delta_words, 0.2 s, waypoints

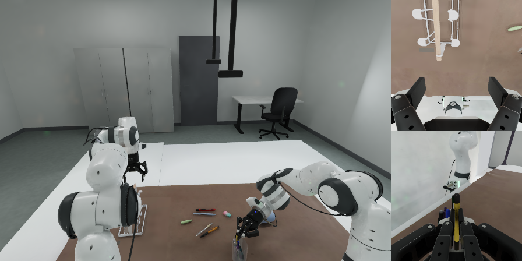R 206 833 735, -74 23 -63, -65 -1 76, 9. L -324 639 903, 5 99 -15, 99 -3 13, 88. Camera 976, 0 36 93, 100 0 0

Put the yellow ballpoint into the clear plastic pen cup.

R left 1 down 12 near 2 tipaway 1 ccw 1 tipleft 1 close 9 L open 1
